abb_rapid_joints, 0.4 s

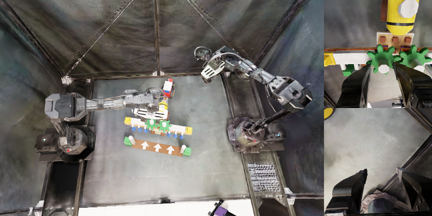R joints -54 -5 16 0 78 1, 270 -275 175, 0 0 -100, 59 -81 0, 56. L joints 8 15 -5 0 80 -72, 55 52 151, -1 1 -100, -19 -98 -1, 41. Camera -276 10 1033, 42 -2 -91, -5 -100 0
T_ROB_R: MoveAbsJ [-53.7,-4.9,15.7,-0.2,77.9,1.3], vmax, fine, tool0;
T_ROB_R: g_MoveTo 56.3;
T_ROB_L: MoveAbsJ [8.4,15.2,-5.0,0.2,79.9,-71.9], vmax, fine, tool0;
T_ROB_L: g_MoveTo 41.4;

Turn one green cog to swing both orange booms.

T_ROB_R: g_MoveTo 57.6;
T_ROB_L: MoveAbsJ [8.4,14.1,-12.9,0.1,88.0,-71.7], vmax, fine, tool0;
T_ROB_L: g_MoveTo 42.5;
